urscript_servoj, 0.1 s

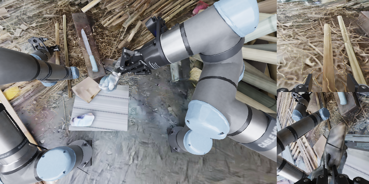R joints -36 -59 -121 -47 110 70, 279 8 425, 10 72 -69, -10 -68 -73, 11. L joints 93 -45 109 -212 -87 -2, 740 500 63, 84 10 -54, 13 -99 0, 60. Camera 75 -1 765, 33 -11 -94, -13 -99 7
servoj([-0.6246, -1.0233, -2.1080, -0.8264, 1.9153, 1.2264]) # right
rq_move(222) # right
servoj([1.6309, -0.7894, 1.9080, -3.6917, -1.5175, -0.0405]) # left
rq_move(80) # left

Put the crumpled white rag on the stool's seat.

servoj([-0.5404, -0.9647, -2.1350, -0.8322, 1.8590, 1.2842]) # right
rq_move(255) # right
